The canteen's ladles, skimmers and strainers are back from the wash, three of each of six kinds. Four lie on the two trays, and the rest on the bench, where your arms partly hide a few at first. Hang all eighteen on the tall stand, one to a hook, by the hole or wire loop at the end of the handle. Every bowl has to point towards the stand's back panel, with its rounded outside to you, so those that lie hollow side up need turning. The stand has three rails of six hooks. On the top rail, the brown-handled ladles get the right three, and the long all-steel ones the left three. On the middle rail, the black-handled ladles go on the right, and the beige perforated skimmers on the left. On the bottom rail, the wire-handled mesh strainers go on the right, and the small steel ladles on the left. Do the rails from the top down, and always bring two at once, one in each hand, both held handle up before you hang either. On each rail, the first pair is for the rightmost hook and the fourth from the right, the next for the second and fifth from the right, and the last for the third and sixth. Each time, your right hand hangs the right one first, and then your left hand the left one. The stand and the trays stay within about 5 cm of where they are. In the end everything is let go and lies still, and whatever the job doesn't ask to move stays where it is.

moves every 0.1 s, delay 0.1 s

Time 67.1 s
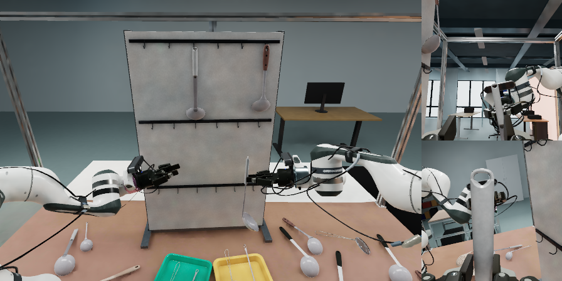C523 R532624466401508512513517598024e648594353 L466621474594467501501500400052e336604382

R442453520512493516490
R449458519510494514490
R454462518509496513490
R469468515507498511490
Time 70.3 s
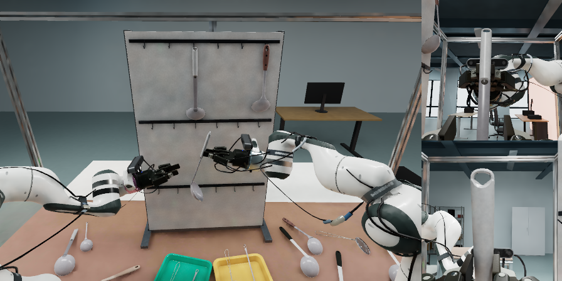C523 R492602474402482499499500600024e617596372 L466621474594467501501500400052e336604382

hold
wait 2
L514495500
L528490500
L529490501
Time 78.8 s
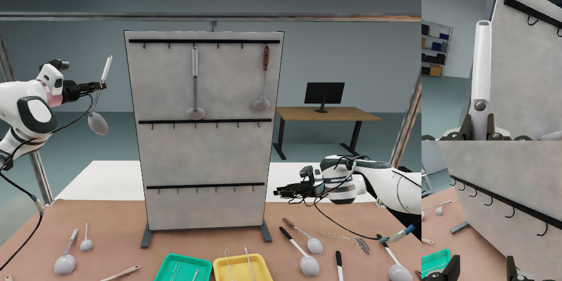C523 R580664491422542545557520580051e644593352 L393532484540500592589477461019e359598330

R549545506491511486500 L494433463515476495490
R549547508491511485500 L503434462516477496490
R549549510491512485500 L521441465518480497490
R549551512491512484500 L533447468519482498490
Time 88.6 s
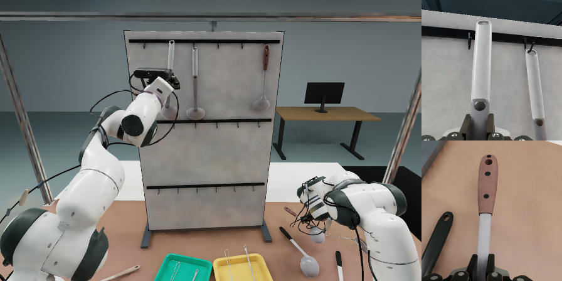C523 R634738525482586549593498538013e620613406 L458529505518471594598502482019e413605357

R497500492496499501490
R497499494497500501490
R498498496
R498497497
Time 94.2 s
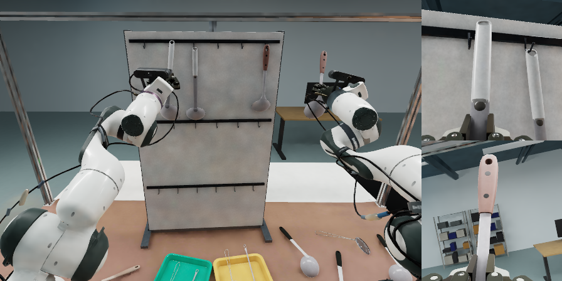C523 R612536510503484599598521501013e620593347 L458529505518471594598502482019e413605357

R432452464516495497490
R428459465515494497490
R424469467513493496490
R423476469511493496490
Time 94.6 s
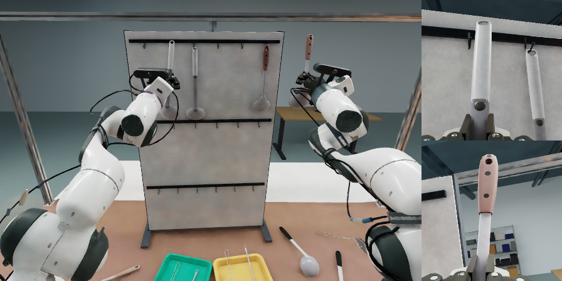C523 R589525500495471596598516510013e609596345 L458529505518471594598502482019e413605357

R422486472509492496490
R421493475507492496490
R421501481505491496490
R421506486504491495490
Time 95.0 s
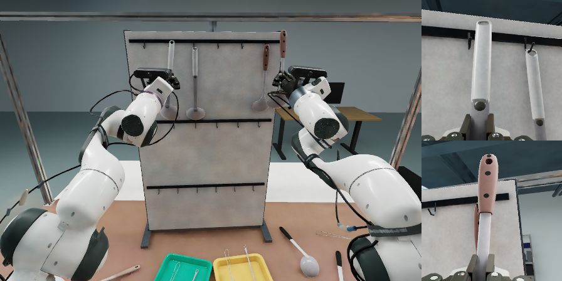C523 R562526494485468594598507518013e600599344 L458529505518471594598502482019e413605357

R426508500503491496490
R431507513503491496490
R449501534503493498490
R464493550504494500490
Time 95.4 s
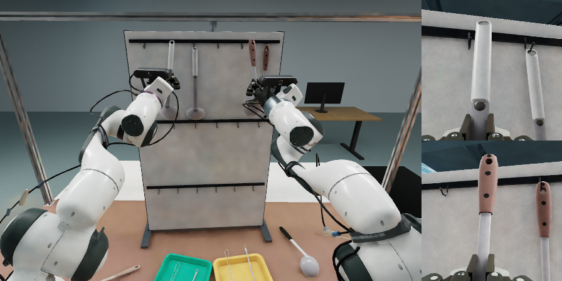C523 R538535496475471592597499526013e593602349 L458529505518471594598502482019e413605357

R484483540504495502490
R499473522504495504490
R506465501505495506490
R505466490504495506490
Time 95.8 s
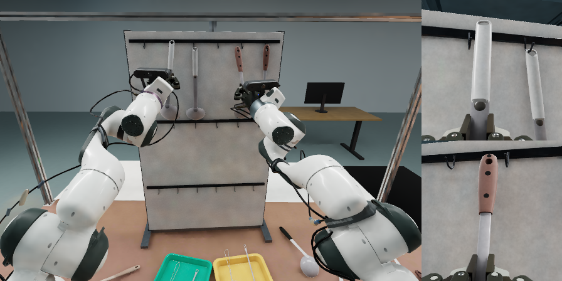C523 R533538509474471592597496526013e590604361 L458529505518471594598502482019e413605357

R503471489503495505490
R503477491503496505490
R504482494502496504490
R504489497501498502490
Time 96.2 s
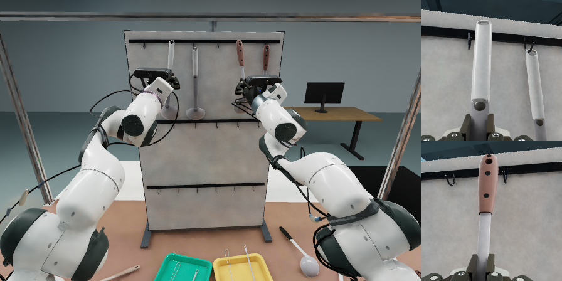C523 R533532506473468591596500529013e592604361 L458529505518471594598502482019e413605357

R503495499
hold
hold
R498502500
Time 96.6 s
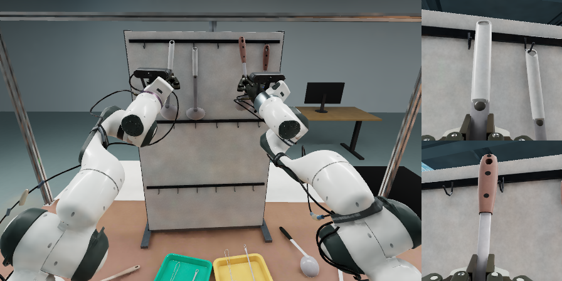C523 R534530506472467590595500530013e593603362 L458529505518471594598502482019e413605357

R498502500
hold
hold
hold
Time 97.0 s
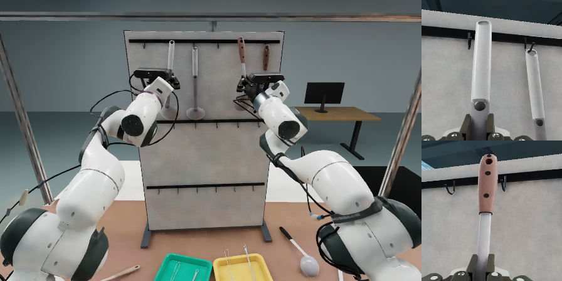C523 R534531506472467590595500530013e593603362 L458529505518471594598502482019e413605357

hold
R505502501498500500490
R509503501497500499490
R511503502496500499490
R512506504495501499490
R511509506495501498490
R509511507495501498490
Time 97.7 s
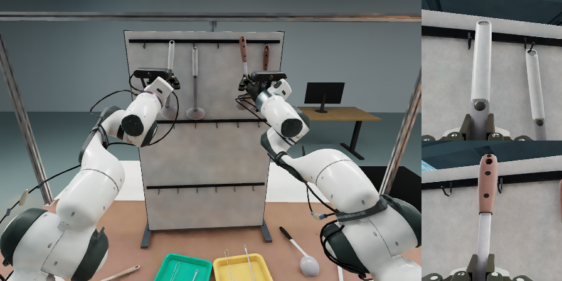C523 R536530506472469591595500530013e595601362 L458529505518471594598502482019e413605357

R505512508496500498490
R503512509497500498490
R501511508497500498490
R500509507
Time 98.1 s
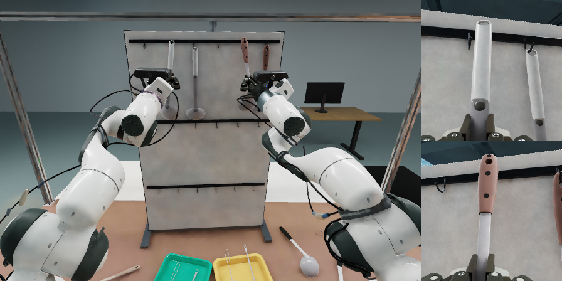C523 R537531508472471591595501530013e597601362 L458529505518471594598502482019e413605357

R500507506
R501506505
R501505504
R502505504
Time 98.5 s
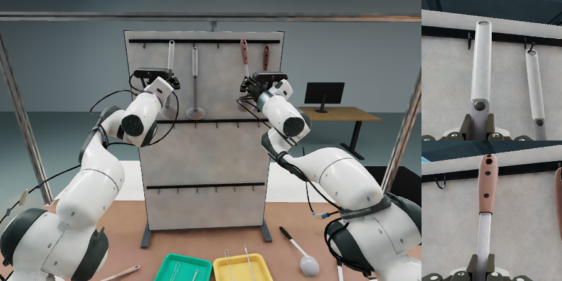C523 R537532508471471591595500530013e597601362 L458529505518471594598502482019e413605357

R502503503
R501502502
hold
hold
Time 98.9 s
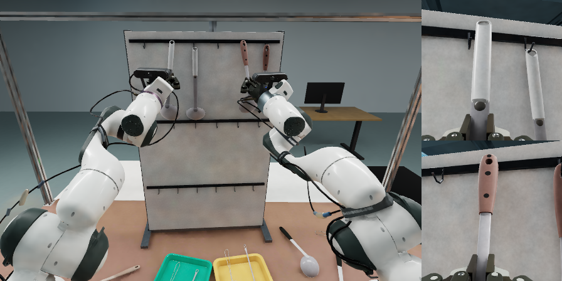C523 R538533510471473592596499529013e598600363 L458529505518471594598502482019e413605357

R498499499
R498498498
R499498499
R500498499
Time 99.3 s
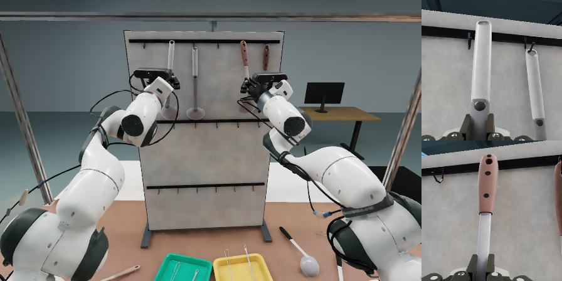C523 R538533509471473592595500530013e598600363 L458529505518471594598502482019e413605357

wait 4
R500501502 L499501501
R500502504 L497501502
R499503506 L496502503501500499490
R499504507 L494502504
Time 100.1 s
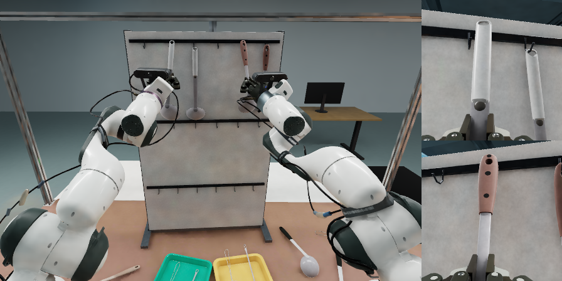C523 R537533510471473592595500530013e598600363 L458529505518471594598502482019e413605357

R500504508 L493502504
R500504509 L493503504
R500503509 L494503504
R500503509 L494504504
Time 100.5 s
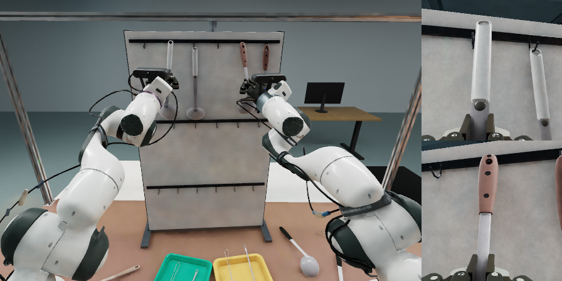C523 R537535512472474592596500529013e598600364 L456529506517471594599502483019e413605357

R500503509 L494504505
R499502509 L495504505
R499501508 L495504505
R499500507 L496504505502502499490
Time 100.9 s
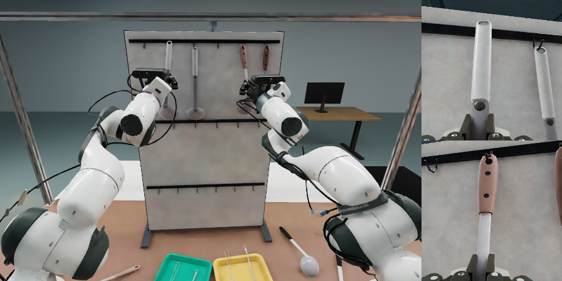C523 R537537514472475593596500529013e598601366 L455530507516471594599501484019e413605358

R499502504 L497504505502503499490
R499505503 L498504506502503499490
R498505501 L499504505502503499490
R498508501 L499503504502502499490
